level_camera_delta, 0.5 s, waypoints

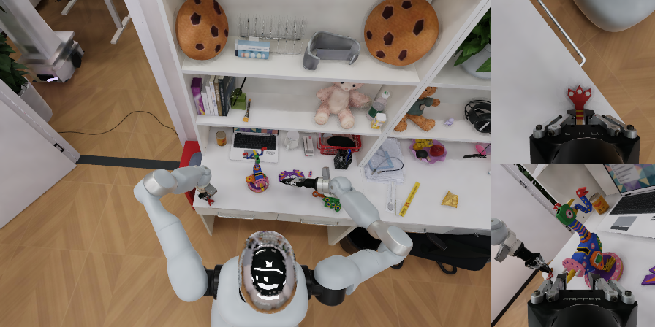R 191 1272 618, -88 38 29, 48 66 58, 35. L -232 1430 577, 0 100 0, -68 0 -74, 13. Camera 1442, -1 87 49, 100 1 0

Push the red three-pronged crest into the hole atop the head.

R500500500500500500501 L530440510498493481487
